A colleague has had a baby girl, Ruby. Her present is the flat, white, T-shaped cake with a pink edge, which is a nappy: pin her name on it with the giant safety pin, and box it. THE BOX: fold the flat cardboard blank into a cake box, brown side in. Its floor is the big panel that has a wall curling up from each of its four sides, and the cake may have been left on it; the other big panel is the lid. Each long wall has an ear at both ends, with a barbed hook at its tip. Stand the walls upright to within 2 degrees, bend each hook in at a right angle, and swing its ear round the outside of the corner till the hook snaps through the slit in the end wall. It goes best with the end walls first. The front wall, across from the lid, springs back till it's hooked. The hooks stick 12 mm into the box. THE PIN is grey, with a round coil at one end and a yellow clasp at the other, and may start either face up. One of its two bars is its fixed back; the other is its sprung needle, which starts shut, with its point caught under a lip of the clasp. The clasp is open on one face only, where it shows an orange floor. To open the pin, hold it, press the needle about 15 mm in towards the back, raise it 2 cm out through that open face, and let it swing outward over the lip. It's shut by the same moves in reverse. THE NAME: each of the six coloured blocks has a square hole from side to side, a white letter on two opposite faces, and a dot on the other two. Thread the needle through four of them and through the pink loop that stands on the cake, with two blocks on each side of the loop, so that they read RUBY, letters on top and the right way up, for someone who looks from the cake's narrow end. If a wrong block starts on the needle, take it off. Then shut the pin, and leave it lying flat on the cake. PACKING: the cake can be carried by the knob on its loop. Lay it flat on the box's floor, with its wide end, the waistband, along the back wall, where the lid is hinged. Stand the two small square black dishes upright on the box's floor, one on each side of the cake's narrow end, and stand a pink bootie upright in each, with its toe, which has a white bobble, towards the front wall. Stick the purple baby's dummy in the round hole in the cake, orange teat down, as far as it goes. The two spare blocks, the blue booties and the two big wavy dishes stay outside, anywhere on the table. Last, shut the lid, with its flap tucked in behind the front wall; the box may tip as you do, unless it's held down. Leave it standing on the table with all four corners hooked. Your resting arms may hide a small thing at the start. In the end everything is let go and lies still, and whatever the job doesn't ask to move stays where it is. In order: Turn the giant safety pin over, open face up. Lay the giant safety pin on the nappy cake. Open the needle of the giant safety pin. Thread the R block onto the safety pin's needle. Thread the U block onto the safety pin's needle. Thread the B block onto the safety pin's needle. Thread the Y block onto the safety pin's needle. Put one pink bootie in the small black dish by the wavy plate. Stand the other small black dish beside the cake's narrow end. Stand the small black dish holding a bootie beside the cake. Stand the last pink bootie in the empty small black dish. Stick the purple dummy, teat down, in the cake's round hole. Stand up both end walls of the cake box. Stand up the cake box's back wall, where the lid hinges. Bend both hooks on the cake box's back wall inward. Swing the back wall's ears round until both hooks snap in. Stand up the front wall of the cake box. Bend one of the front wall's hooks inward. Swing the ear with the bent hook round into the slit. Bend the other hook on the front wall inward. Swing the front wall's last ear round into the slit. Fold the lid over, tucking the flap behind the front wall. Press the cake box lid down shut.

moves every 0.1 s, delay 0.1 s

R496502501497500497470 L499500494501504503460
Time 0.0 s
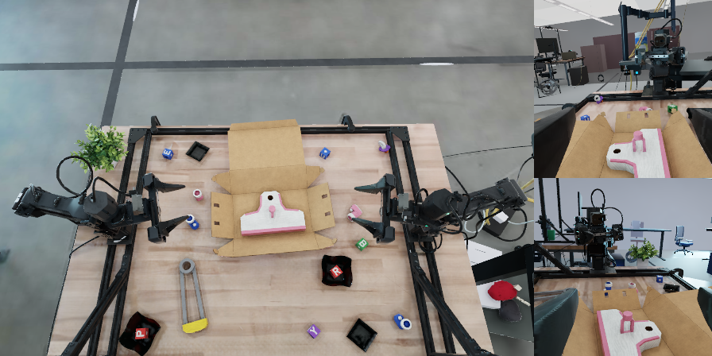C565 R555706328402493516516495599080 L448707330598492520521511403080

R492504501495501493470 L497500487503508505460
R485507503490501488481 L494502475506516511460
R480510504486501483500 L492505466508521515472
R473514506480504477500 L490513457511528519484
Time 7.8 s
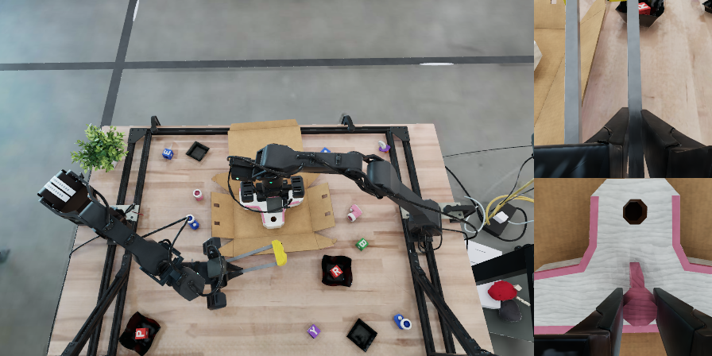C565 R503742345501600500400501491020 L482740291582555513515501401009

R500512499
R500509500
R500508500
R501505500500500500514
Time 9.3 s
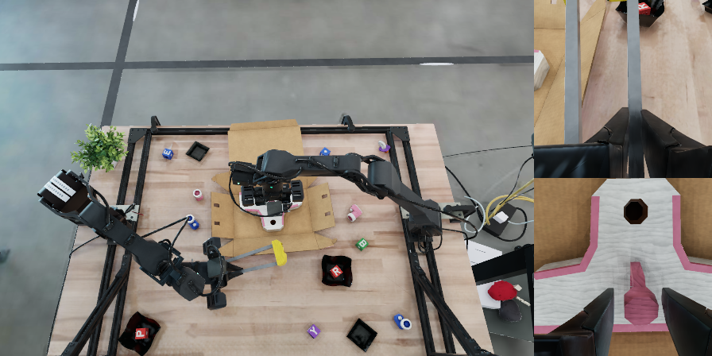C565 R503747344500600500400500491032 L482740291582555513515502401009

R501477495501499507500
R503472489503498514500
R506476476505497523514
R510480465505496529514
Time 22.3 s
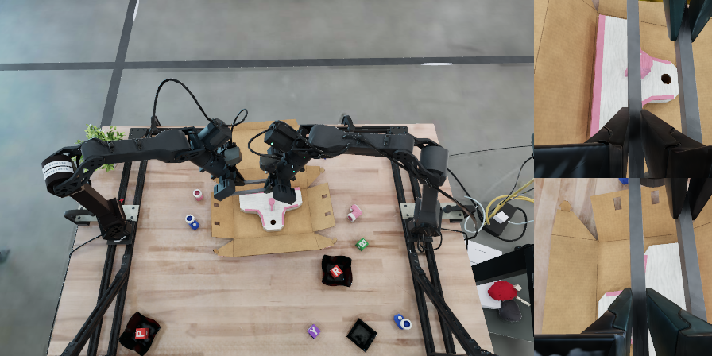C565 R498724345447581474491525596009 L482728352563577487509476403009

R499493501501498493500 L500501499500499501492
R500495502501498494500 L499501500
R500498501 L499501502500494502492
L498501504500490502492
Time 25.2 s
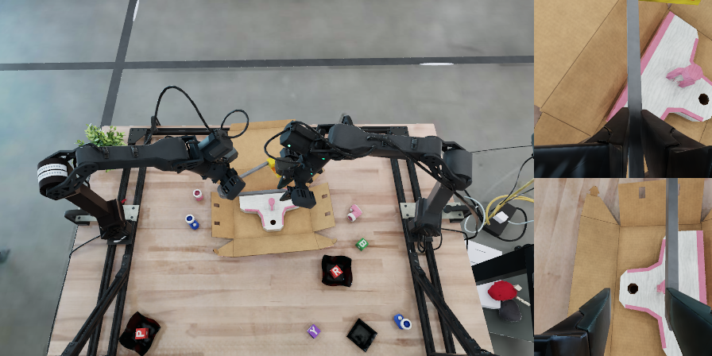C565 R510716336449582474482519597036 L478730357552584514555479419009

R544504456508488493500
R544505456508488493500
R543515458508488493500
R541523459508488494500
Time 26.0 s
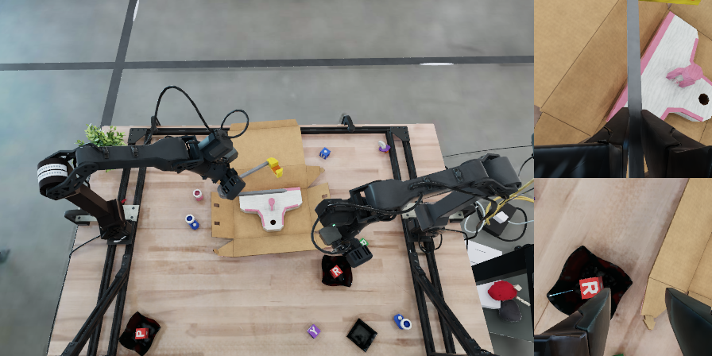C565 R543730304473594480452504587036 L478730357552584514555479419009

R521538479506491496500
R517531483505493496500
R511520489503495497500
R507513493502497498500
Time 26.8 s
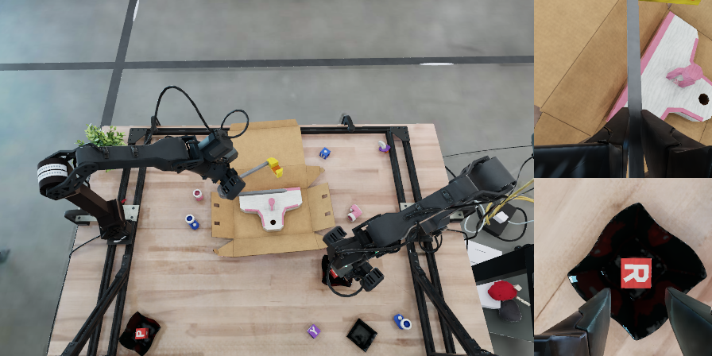C565 R552746294482597486440501580036 L478730357552584514555479419009

hold
R498509499
R495517497500501500500
R494522497
R494522497
R496520497
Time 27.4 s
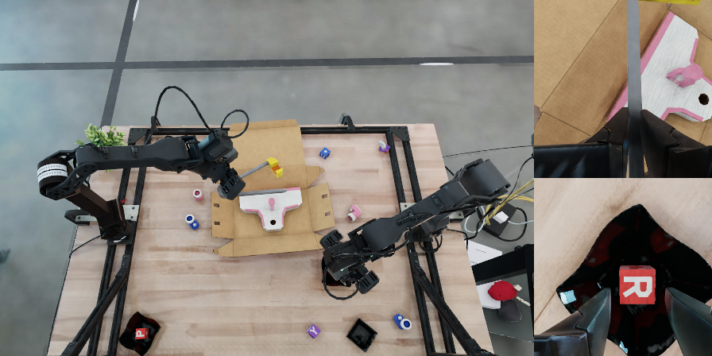C565 R550753294482597486441501581036 L478730357552584514555479419009

R496517497
R498510499500500501478
R500504500500500501478
R500501500500500500486
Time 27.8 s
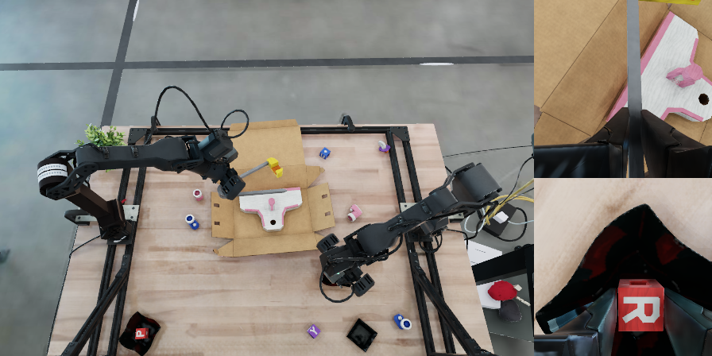C565 R549759293481597486441500580027 L478730357552584514555479419009

R500500500500500500489
R500500500500500500489
R500500500500500500489
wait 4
R500493500
R500485500
R496470507498504499490
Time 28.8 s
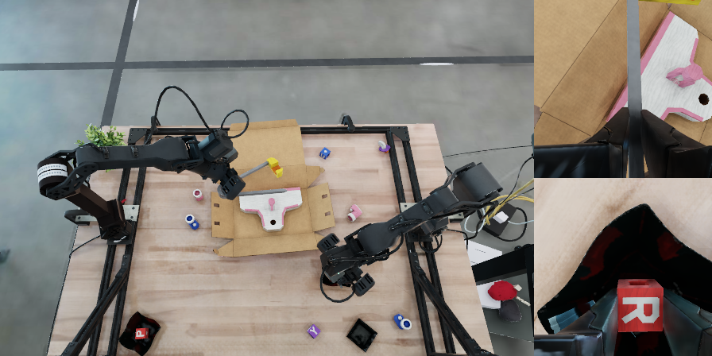C565 R549757293481597486441500580026 L478730357552584514555479419009

R493461514497508499490
R488451526495512499490
R485448534494514498490
R479450543494515498490
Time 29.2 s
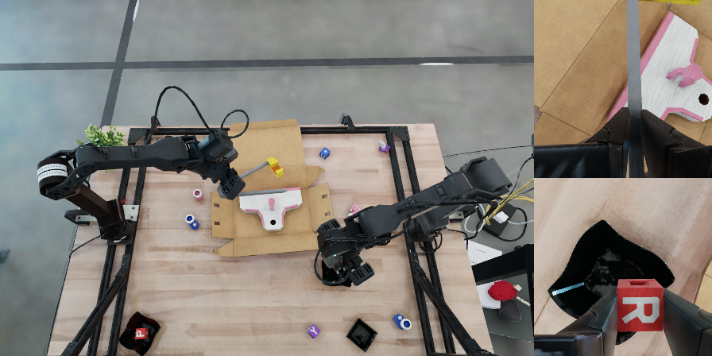C565 R546741300481597484452505587026 L478730357552584514555479419009

R477457548494514498490
R475470553494514499490
R473480557494514499490
R471490559494514498490
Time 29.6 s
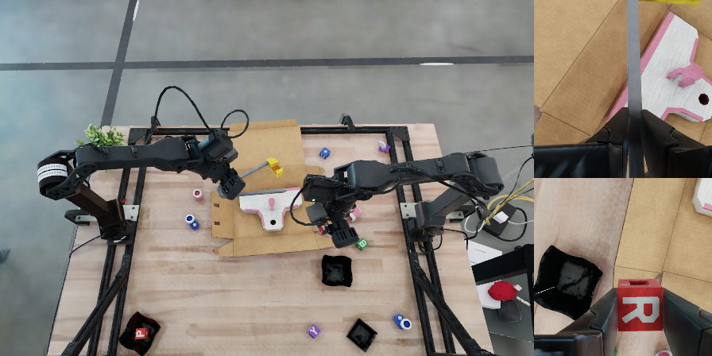C565 R536726320480596479471514595026 L478730357552584514555479419009

R471495559494513498490
R473498549495512499490
R475498540496510500490
R479498522497506500490
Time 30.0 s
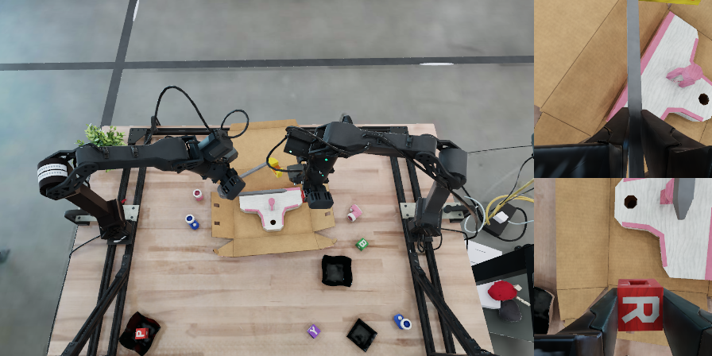C565 R525725342478595476488522597026 L478730357552584514555479419009

R483499510498503500490
R491499501
R497499500
hold
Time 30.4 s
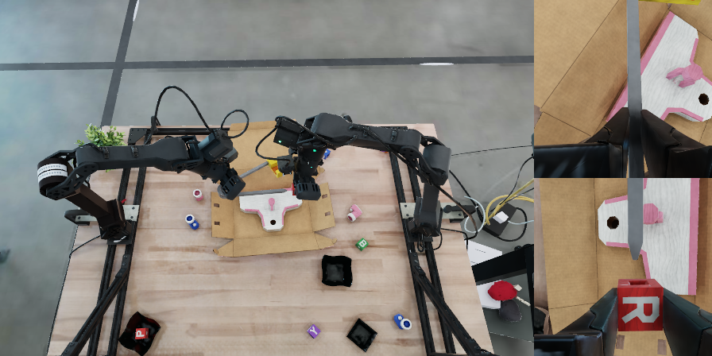C565 R520725346478594475492524597026 L478730357552584514555479419009

hold
R497499499
R496500499500501499490
R492500498
R489500499
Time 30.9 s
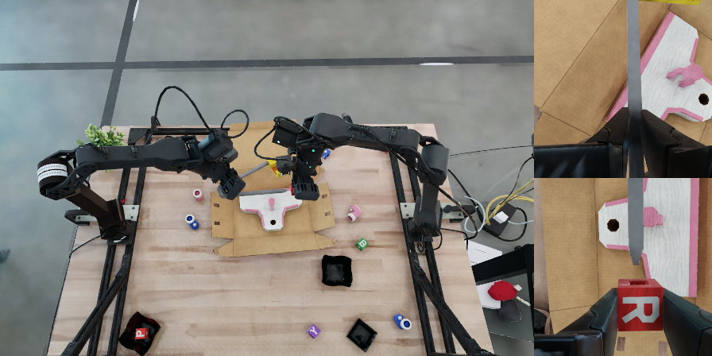C565 R518725345478594475493524597026 L478730357552584514555479419009

R487499499
R487499499
R485499498
R483499499
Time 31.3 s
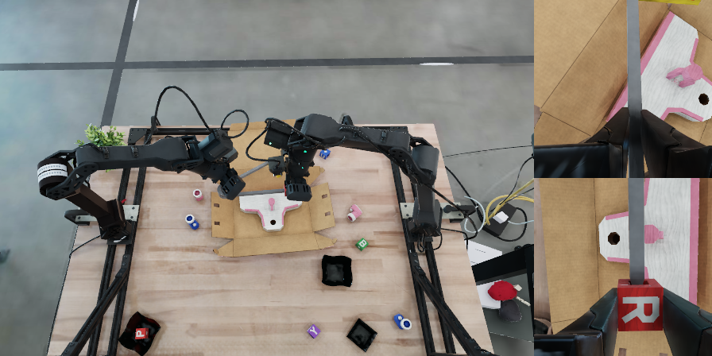C565 R513725345478594475493524597026 L478730357552584514555479419009

R482499499
R483499499
R489499500500500501517
R496499499500500501517
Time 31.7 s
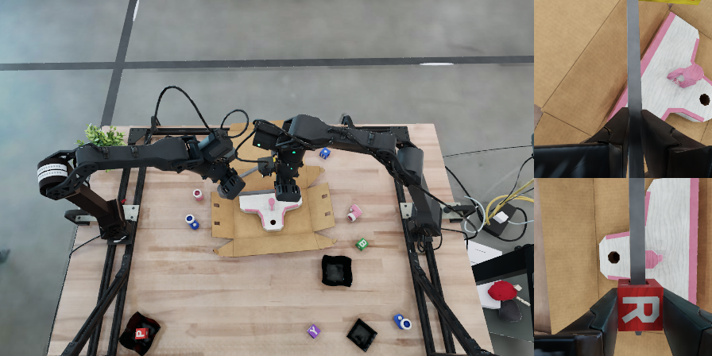C565 R507725344479594475493524597027 L478730357552584514555479419009

R500500500500500500513
hold
hold
hold
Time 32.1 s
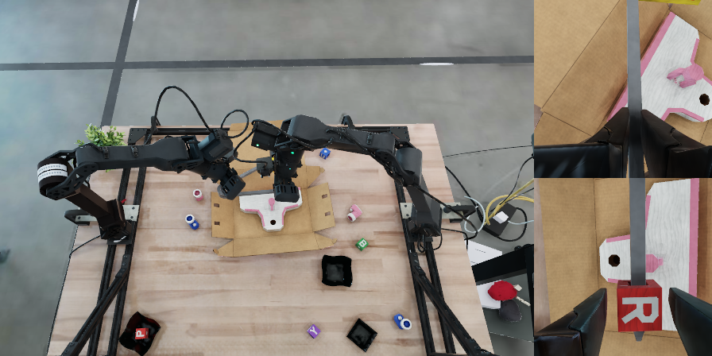C565 R506725344478594475493524597041 L478730357552584514555479419009

hold
R505496500
R511493501
R519489502501501501500
R524487504501503502500
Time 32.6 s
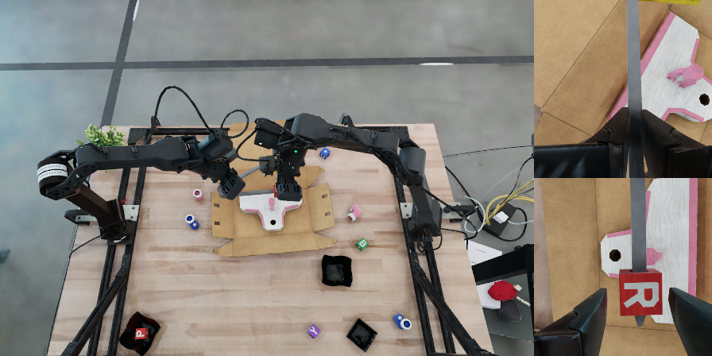C565 R509723345478594475494524597041 L478730357552584514555479419009

R530499515504509506507
R534510527506515510507
R535521535508519513500
R536527540510521514500
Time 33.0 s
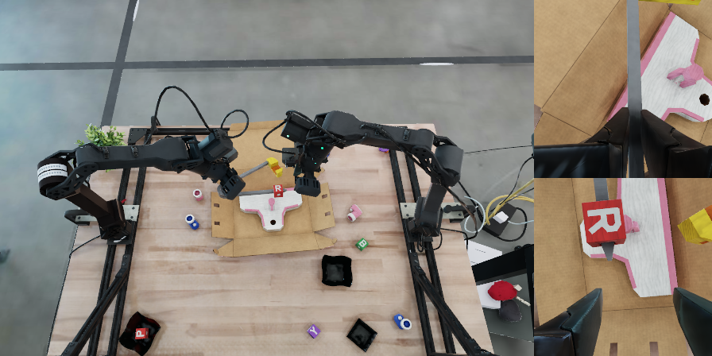C565 R521723352466593485506518598047 L478730357552584514555479419009

R536530541510521514500
R536530542510521514500
R536529541510521513500
R536530541511521513500
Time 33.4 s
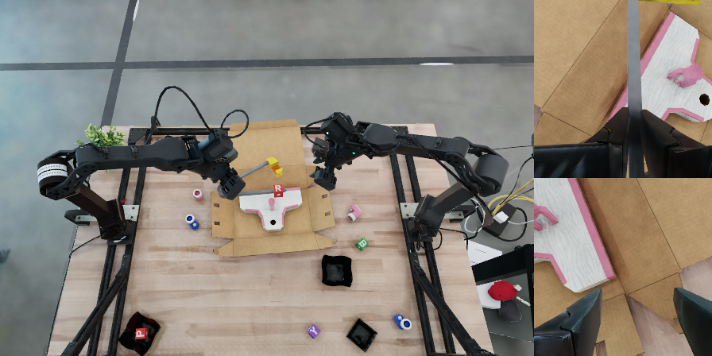C565 R536735368448585511532508595047 L478730357552584514555479419009

R535528540511521512500
R535527539511520512500
R529522532509516510500
R524518526508513508500
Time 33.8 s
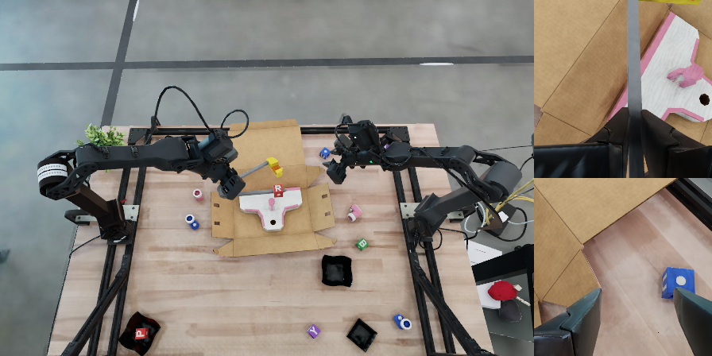C565 R550746384441571539556502583047 L478730357552584514555479419009

R515511517505509505500
R511508510503506503500
R504504505501503501500
R501502501
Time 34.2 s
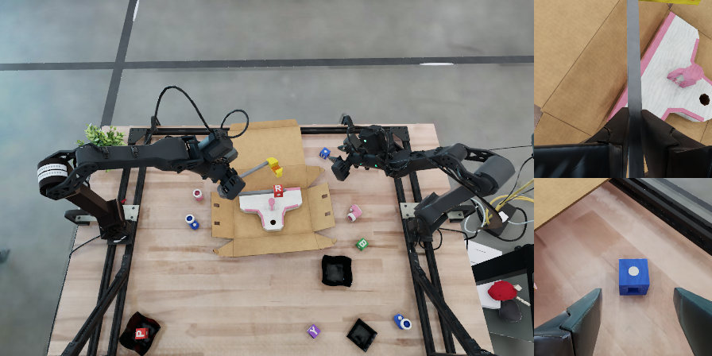C565 R556750390442564550565500576047 L478730357552584514555479419009

hold
hold
hold
R495506505
R489511509
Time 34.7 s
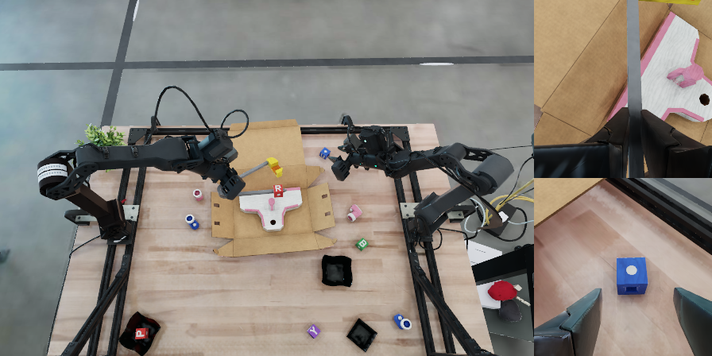C565 R555751390442565550566500575047 L478730357552584514555479419009

R486513511
R486513512
R488512511
R489511509
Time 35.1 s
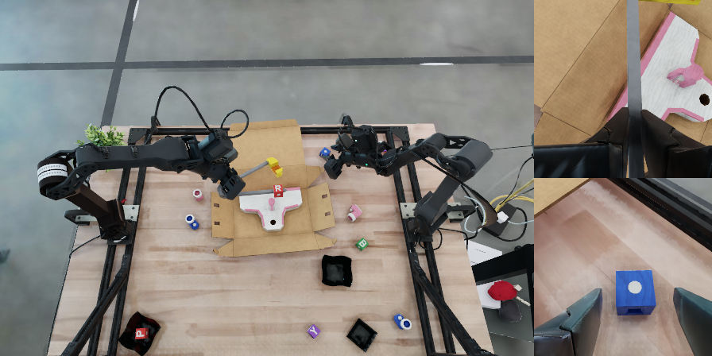C565 R550756395442565550566500575047 L478730357552584514555479419009

R494506505501499500467
R498502502501499500467
R500500500500500500478
R500501500500500500489
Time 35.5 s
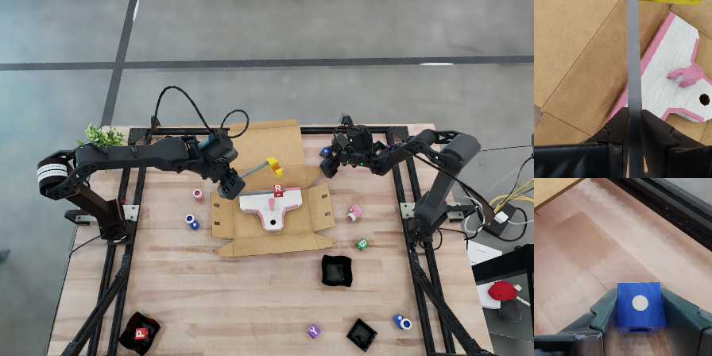C565 R548758397442564550566500575026 L478730357552584514555479419009

R500500500500500500489
R500500500500500500489
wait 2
R500493500
R500485500
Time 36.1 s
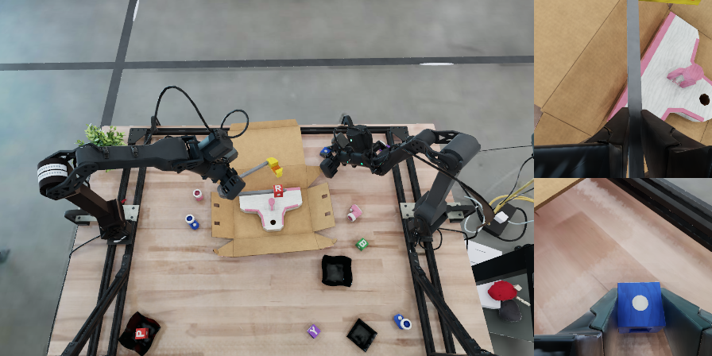C565 R548758397442564550566500575026 L478730357552584514555479419009

R496471494509495497490
R493462487519491494490
R488453476528487491490
R485449468532485490490
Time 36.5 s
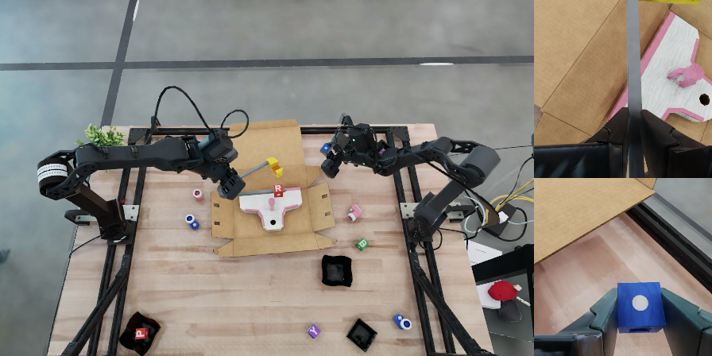C565 R546746393441559555558484580026 L478730357552584514555479419009

R481452459533484489490
R478457454534484488490
R474470447534484489490
R473480444534484489490
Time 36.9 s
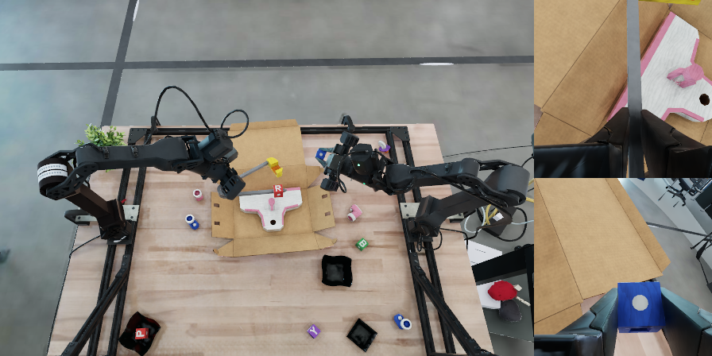C565 R537729376434541563532440573026 L478730357552584514555479419009

R472490442533484489490
R471495443532484489490
R473499452528486491490
R476499463523489493490
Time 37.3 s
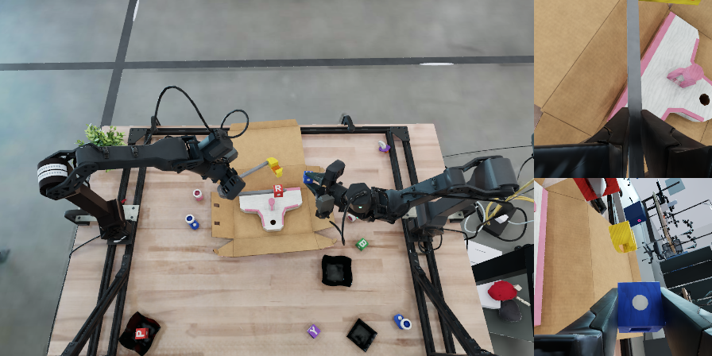C565 R526725353423523560506409542026 L478730357552584514555479419009

R481499479515494496490
R484498489508497498490
R492499498503499499490
R497499499
